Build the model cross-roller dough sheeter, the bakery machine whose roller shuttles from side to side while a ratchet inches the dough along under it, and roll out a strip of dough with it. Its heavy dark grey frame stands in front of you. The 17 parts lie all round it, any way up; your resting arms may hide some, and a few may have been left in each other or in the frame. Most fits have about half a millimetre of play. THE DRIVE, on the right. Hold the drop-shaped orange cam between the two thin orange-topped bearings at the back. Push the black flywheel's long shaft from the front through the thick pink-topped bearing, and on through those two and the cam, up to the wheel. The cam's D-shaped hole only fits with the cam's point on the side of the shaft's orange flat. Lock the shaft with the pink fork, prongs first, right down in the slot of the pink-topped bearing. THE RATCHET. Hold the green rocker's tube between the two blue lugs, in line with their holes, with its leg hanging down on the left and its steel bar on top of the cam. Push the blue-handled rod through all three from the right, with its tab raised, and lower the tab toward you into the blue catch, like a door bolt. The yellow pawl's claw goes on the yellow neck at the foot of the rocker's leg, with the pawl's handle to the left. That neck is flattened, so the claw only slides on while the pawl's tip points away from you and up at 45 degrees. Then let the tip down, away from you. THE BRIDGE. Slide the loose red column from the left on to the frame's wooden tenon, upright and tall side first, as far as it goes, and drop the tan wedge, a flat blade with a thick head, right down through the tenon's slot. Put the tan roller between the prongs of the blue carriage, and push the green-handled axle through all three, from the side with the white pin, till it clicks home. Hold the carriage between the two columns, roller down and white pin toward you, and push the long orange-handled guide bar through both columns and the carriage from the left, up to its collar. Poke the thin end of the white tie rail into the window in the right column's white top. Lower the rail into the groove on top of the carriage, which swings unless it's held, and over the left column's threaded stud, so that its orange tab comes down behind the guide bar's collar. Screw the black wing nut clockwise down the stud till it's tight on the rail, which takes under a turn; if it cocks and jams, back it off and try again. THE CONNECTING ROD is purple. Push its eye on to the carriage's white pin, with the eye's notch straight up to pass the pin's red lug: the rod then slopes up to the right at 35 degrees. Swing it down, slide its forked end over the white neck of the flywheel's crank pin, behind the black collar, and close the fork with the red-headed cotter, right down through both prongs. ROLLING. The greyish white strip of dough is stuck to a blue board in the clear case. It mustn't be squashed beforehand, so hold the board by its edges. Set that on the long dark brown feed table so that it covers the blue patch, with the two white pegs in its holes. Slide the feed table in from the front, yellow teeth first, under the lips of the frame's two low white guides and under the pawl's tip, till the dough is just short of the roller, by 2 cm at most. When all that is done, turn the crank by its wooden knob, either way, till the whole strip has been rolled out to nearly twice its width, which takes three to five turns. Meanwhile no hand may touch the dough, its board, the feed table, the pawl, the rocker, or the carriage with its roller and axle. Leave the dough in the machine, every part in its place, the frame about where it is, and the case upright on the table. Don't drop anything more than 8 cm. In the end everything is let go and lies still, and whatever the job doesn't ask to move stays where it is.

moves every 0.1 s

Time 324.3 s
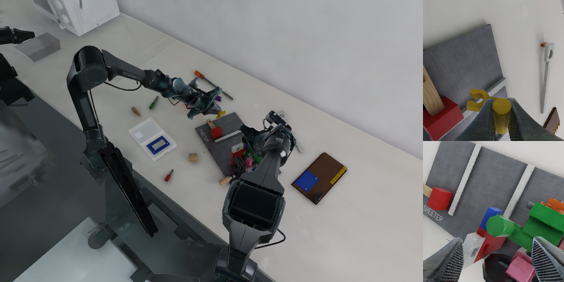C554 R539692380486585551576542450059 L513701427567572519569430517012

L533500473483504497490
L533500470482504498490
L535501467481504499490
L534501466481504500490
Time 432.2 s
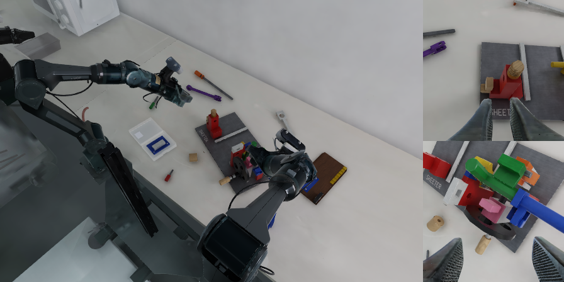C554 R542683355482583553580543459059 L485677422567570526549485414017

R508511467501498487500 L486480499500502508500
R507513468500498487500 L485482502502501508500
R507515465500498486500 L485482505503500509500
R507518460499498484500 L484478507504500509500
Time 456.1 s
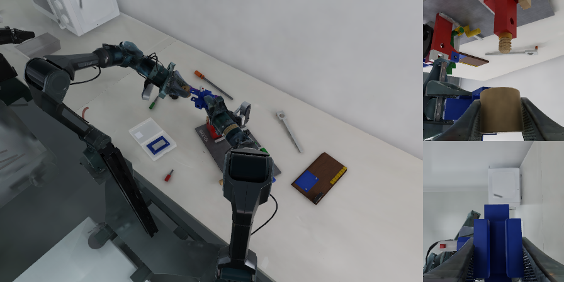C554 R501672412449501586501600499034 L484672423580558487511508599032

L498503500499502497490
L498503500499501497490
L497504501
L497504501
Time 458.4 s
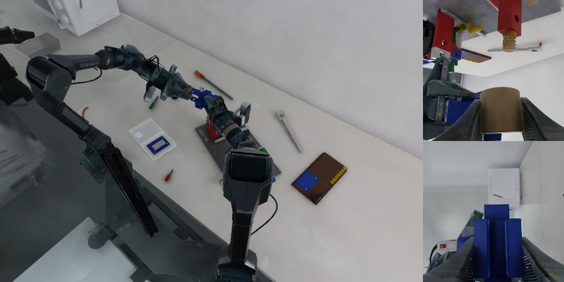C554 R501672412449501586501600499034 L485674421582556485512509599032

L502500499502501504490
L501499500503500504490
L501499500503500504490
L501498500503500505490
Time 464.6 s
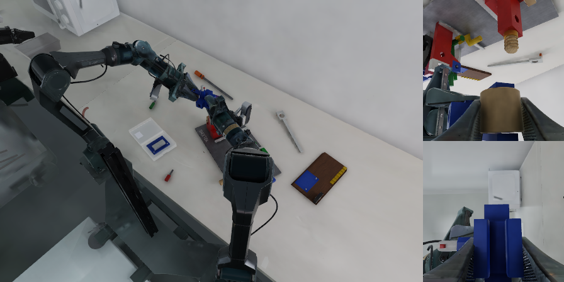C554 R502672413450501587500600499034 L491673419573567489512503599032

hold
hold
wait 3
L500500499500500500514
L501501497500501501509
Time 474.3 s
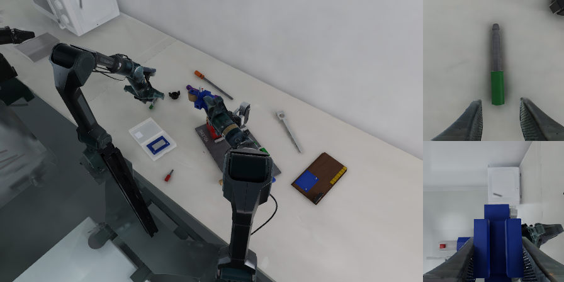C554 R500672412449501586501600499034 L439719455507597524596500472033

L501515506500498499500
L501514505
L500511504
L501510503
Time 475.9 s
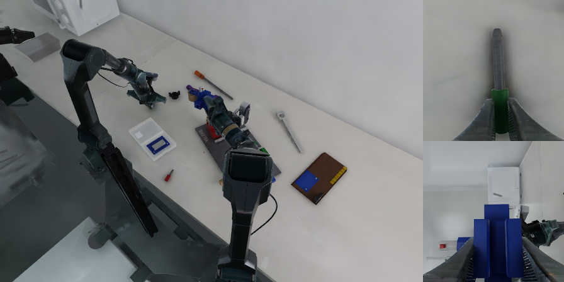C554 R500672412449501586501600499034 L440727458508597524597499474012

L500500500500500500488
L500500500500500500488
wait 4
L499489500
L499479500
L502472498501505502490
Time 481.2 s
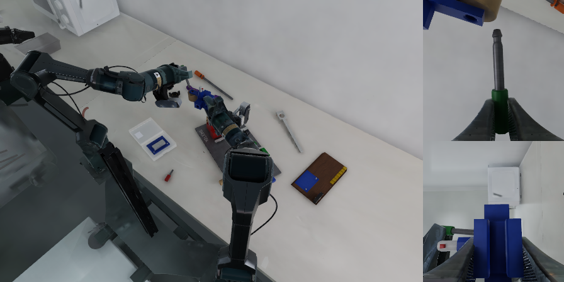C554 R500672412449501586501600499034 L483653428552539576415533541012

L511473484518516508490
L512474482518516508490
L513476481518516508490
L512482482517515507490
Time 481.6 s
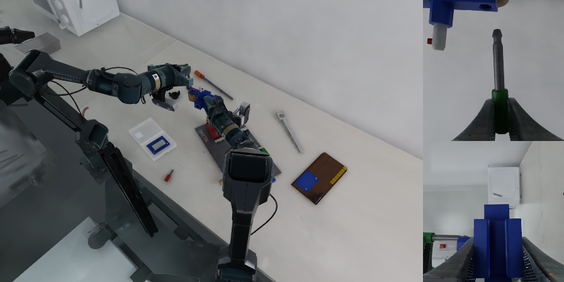C554 R500672412449501586501600499034 L486648423561531573421514560012

L510487484515513506490
L506491489510509503490
L502497494506505501490
L500501497503502500490
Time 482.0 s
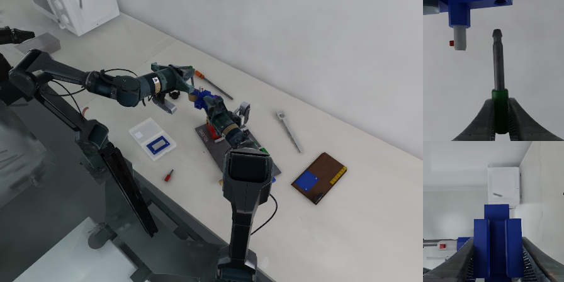C554 R500672412449501586501600499034 L489647420567527569427505568012

L499503499
L499503499
L500504499
L500505499
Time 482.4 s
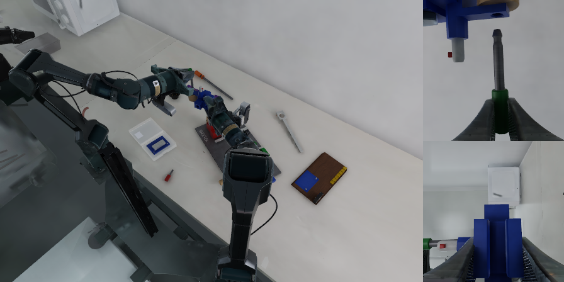C554 R500672412449501586501600499034 L489649420567527569427504568012

L501503499
L501500499
L501498499
L500498499
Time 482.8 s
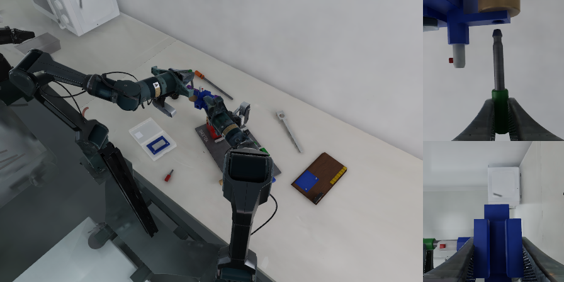C554 R500672412449501586501600499034 L489650419567527569427504569012

L500498499
L500498499
L500498499
hold
hold
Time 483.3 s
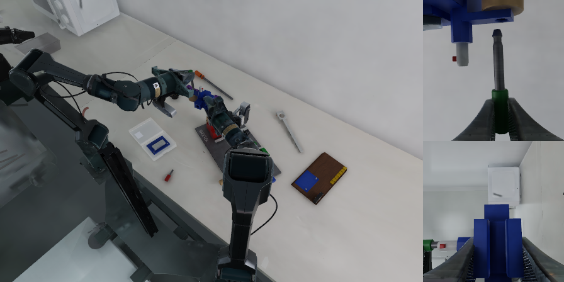C554 R500672412449501586501600499034 L489650419568526569428504569012

hold
hold
hold
hold
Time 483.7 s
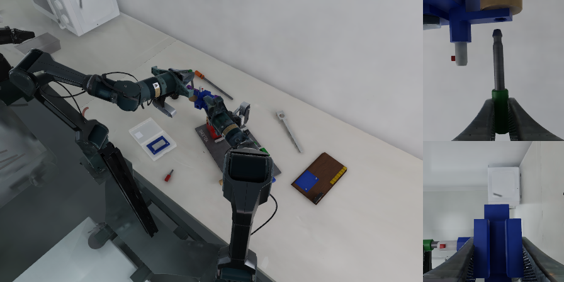C554 R500672412449501586501600499034 L489650419567526569428504569012

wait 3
L501500500501501501490
L501501500501502503490
L501501500501502503490
hold
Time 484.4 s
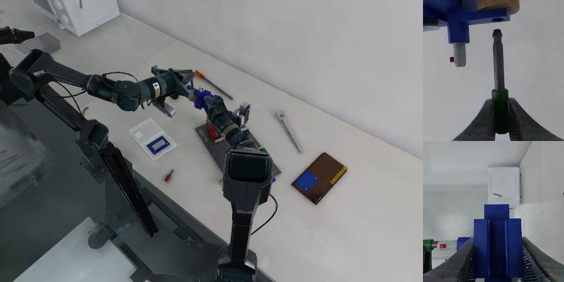C554 R500672412449501586501600499034 L489650419567526569428502569012

hold
hold
L501503500
L500506501
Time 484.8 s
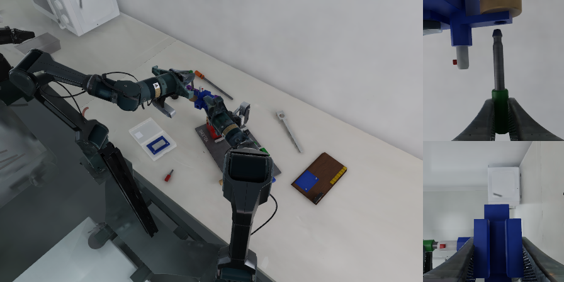C554 R500672412449501586501600499034 L489650419568527568429502570012

L500507500
L499509500
L500506500
L500504500
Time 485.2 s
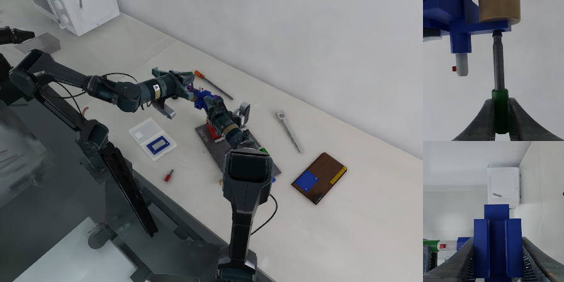C554 R500672412449501586501600499034 L489652419568527568429502570012

L501506500
L501509500
L501510500
L501512500
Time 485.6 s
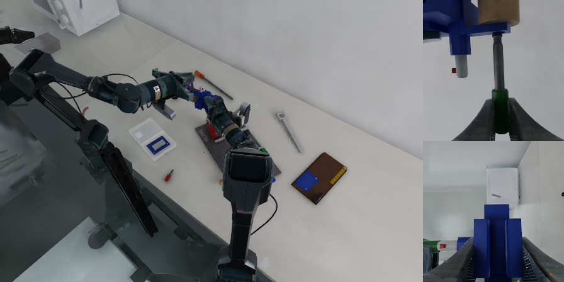C554 R500673412449502586501600498034 L489653419568527568429502570012

L501513500
R499498499 L501511500
L501507500
L501504499
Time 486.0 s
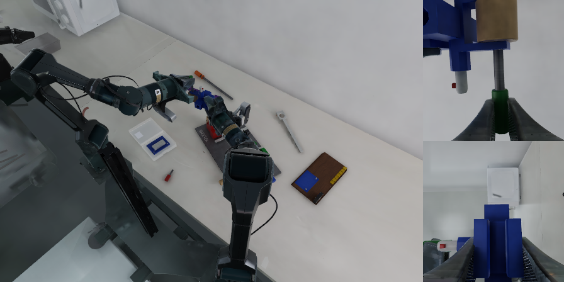C554 R500672412449501586501600499034 L489656419568527568428502570012

L501503499
L501503499
L501503500
L501502500
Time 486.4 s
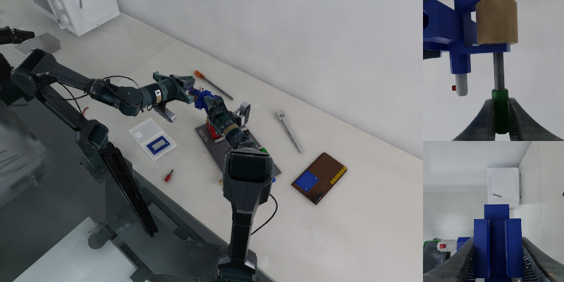C554 R500672412449501586501600499034 L489656419568527568429502570012

hold
hold
hold
L500504500
R500498500 L501507502499500499490
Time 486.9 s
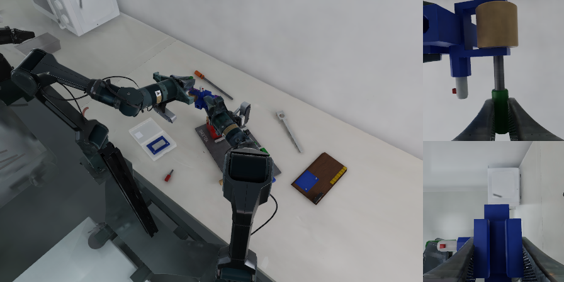C554 R501672412449501586501600499034 L489657419568527568429502570012

R500497500501500501490 L501510501
R500496500 L500511501
R499497500 L500511501
R499498500 L500510501
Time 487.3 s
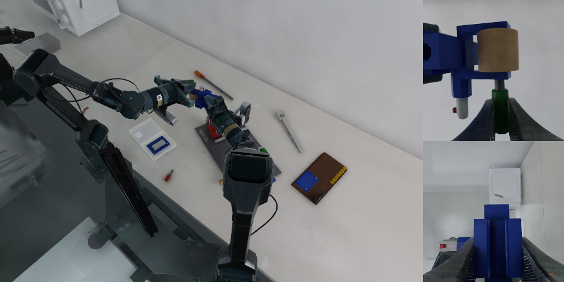C554 R501672412449500586500600500034 L489660419568527568429503570012

L500508501
R499498500 L499509501
R499498500 L499511501
R499497500 L499513501
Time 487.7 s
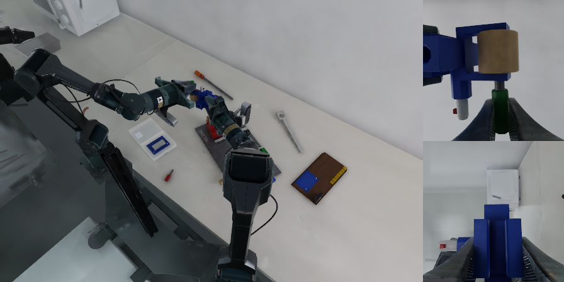C554 R501672412450502587502600499034 L490661419569526568429503571012

R499496500 L498511501
R498495500 L498510501
R498495500 L497509501499499503490
R498495500 L497509501499499503490
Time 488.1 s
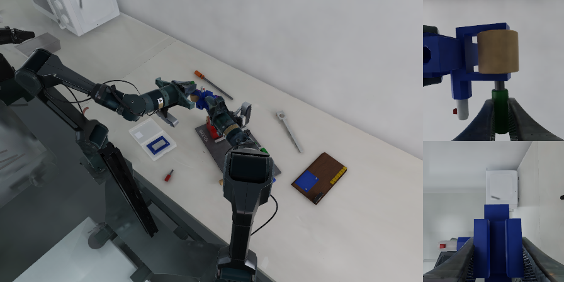C554 R502673412450502587502600499034 L490662419569525568429504571012

R498495500 L497509501499499503490
R498495500 L497509501499499503490
R499495500 L497508501499499503490
R499495500 L498508501
R499495500 L498506501
R499494500 L498505500
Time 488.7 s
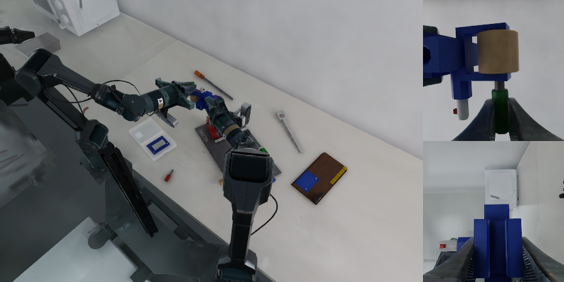C554 R501673412450503586501600498034 L490663419569526568429503571012

R499494500 L498504500
R500494500 L499503501
R500494500 L499503501
R500494500 L499502500
R500494500 L499502500
R500494500 L499502500
R500495500 L499502500
R500495500 L499502500
R500495500 L499502501
R500495500 L499502501
R500496500 L499502500
R500496500
R500496500
R500496500
R500496500 L499501501
R500496500 L499501500
R500496500 L499502500
R499497499 L499502500
R499497499 L499502500
R499497499 L499502500
R500497500 L499502500
R500497499 L499502500
R500497499 L499502500
R499497499 L499502500
R499497499 L499502500
R499498499 L499503500
R500498500 L499503500
R500498500 L499503500
R500498500 L499502500
R499498499 L499502500
R499498499 L500500500
L501498500500500500490
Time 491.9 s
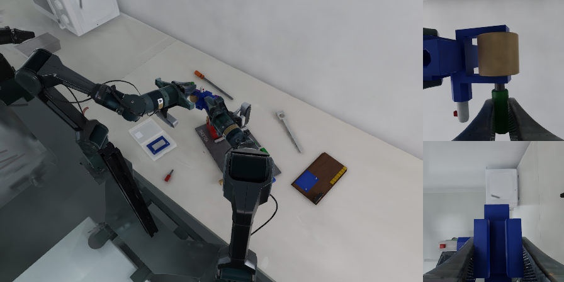C554 R501673412450502586501600498034 L490662419569526568429503571012

L501496499
L502495499
L501496499
L501497500
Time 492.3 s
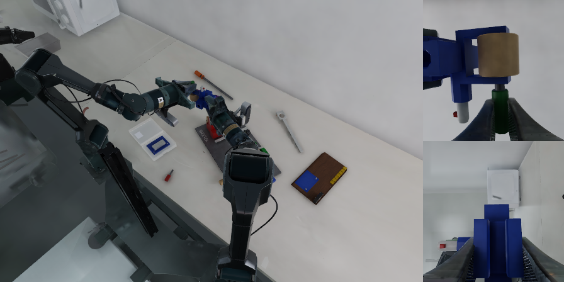C554 R501672412450501587501600499034 L490662419568526568429502571012

R499502500
R499502500
R499502500
R499502500
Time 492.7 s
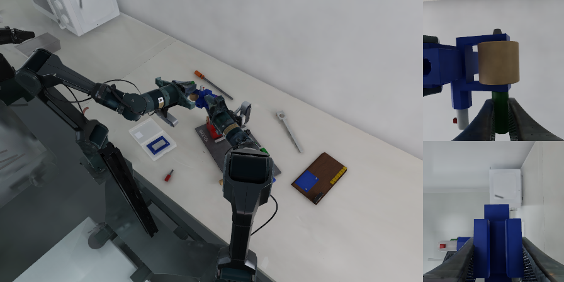C554 R501671412450500586500600500034 L490662419568527568429501570012

R499503500 L501498500
R499504500 L501498499
R500504500 L501498499
R500504500 L501498500
R500504500 L500498500
R500504500
R500504500
R500503500 L500501500
R500502500 L500504500500500501490
R500500500500500500490 L500504500
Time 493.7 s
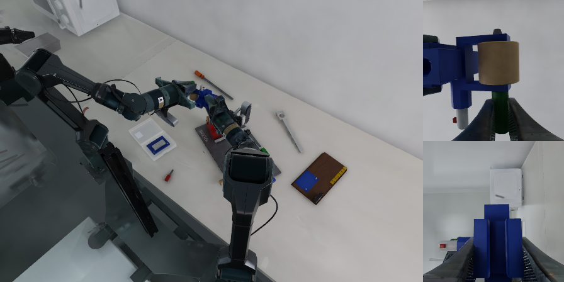C554 R501671412450500586499600500034 L490662419568526568429502570012

R500499500 L500504500
R500498500 L500503499
R500496500501500501490 L499503499
R500495500 L499502500
R500493500502500501490 L498502500
R500493500 L499503500
R500493500 L499504499499500502490
R500493500 L499504499
R500493500 L499504499
R500493500 L499504499
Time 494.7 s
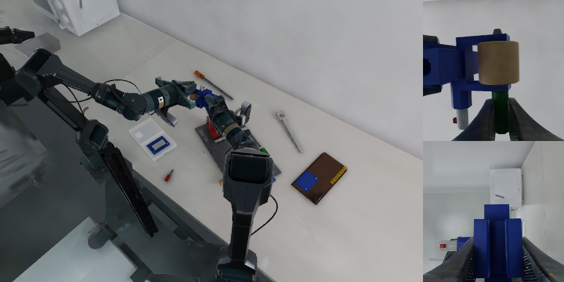C554 R501671412450500586499600500034 L490662419568527568429502570012

R500494500 L499504499
R500494500 L499504499
R500494500 L499503500
R500494500 L499503500
R500494500 L499504500
R500495499 L500504499
R500495499 L500504499
R500495499 L499503499
R499495499 L499503500
R499495499 L499504500
R499496499 L499504499
R500496499 L499504499
R500496499 L499504500
R499496499 L499505499
R499497499 L499505499
R499497499 L499505499
R499497499 L499505499
R498497499 L499505499
R498497499 L499505499
R499497499 L499504499
R499497499 L500501500500500500514
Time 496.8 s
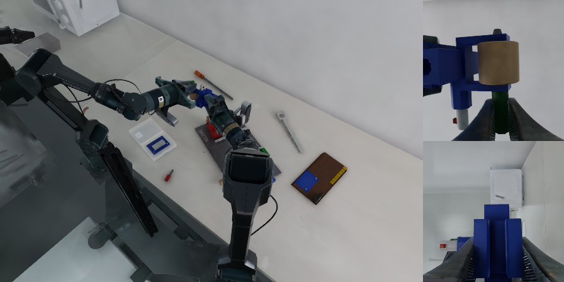C554 R501670412450500587500600500034 L490662419568527568429501570013

R499497499 L501497501501500500505
R498497499 L501497500
R498503499 L501498500
R498504499
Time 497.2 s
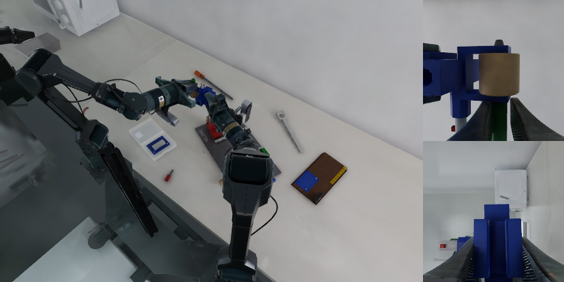C554 R501668412450497587498600502034 L490661420568526569428503570017

R498504499
R498504499
R498504499
R498504499
R498503499
R499503499
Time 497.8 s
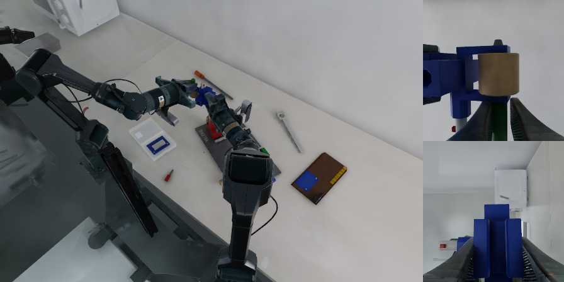C554 R501668412450497587498600502034 L490661420568526569428501570017

R499503500
R499503500
R499503500
R499502500
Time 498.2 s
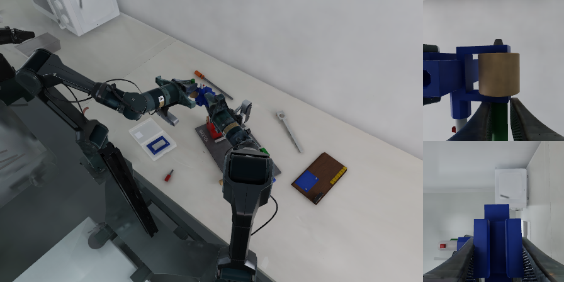C554 R501668412450497586498600502034 L490661420568526569428501570017

R500502500
R500502500
hold
hold
R500502500
R501502500
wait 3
R500510500 L491496491
R500517501 L483494483
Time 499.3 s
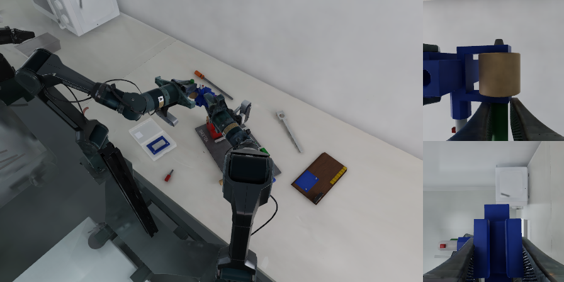C554 R500669412448496585498600503034 L489661419567527569428501570017

R501516501 L484494483
R504514502 L484491484498500498500
R505514502497502500490 L485484487497499495500
R505514502496502501490 L485482491497497494500
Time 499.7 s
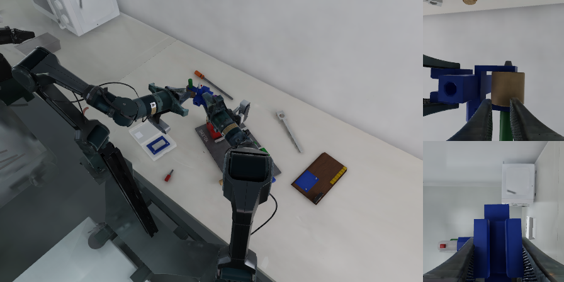C554 R499667412447492585497600508034 L484664412567532567429502571017

R505518502495503500490 L486480502495493490500
R505520502494503499490 L488480510493490488500
R504519502494502498490 L490479512492489487500
R503516501495501498490 L491479513492489487500
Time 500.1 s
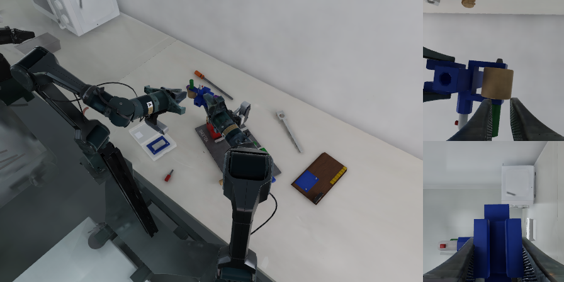C554 R500669412448492585496600506034 L481664412564535568425510565017

R503513501496501498490 L492478514493490487500
R502510501496501498490 L493479514494490487500
R502508501497501498490 L493479514494490487500
R502507501497501498490 L494478513495490488500
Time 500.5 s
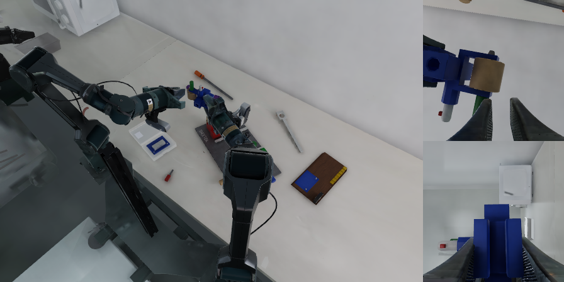C554 R500670412448493585496600505034 L480664415561536571421520558017

R503506501497501498490 L495478511497493490500
R503506502497502498490 L496479509499495491500
R503506502497502499490 L497479507501496492500
R502505502497502499490 L497480506501497493500
